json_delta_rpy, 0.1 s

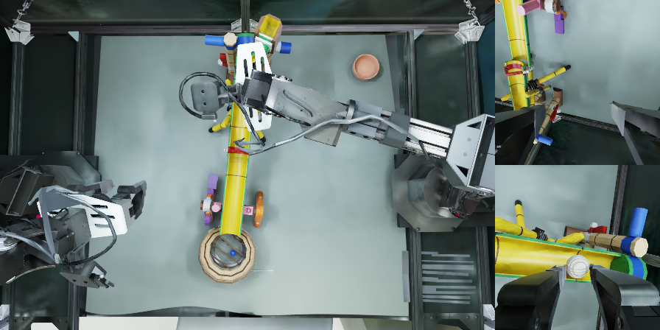R 221 -1 199, 39 23 -89, 90 11 42, 25. L 11 207 284, 35 -28 -89, 3 96 -29, 61. Camera 3 -2 854, 7 0 -100, 0 -100 0

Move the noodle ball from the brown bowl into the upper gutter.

{"right": {"position": {"x": -0.3, "y": 0.0, "z": -4.5}, "rotation": {"roll": 0.0, "pitch": 0.0, "yaw": 0.2}, "grip": 0.00}}
